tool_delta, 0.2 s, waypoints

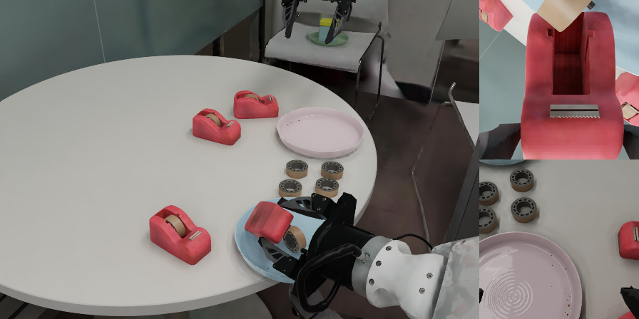R 139 361 969, -26 75 -61, -92 0 40, 72. L 48 479 533, -64 21 74, -51 60 -61, 50. Camera 562, 0 57 82, 100 0 0

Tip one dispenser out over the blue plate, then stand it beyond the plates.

R500500500500500500500 L498500500500500500458
